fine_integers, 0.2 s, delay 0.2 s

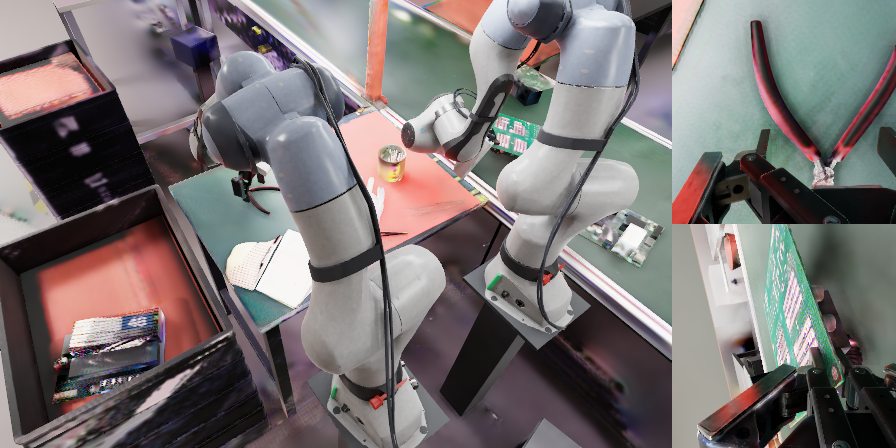R 351 -516 75, -18 -91 -38, 17 35 -92, 13. L 639 158 12, -1 0 -100, -52 85 0, 81. Camera -248 475 940, 53 -37 -76, -56 -83 0
35068,-51636,7547,-3775,-25383,17181,1279,63886,15775,1199,8461,-30191,15,8060

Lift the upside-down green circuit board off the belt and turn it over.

35209,-51533,13760,-3792,-25367,17237,0,63888,15804,1205,8447,-30184,13,8007
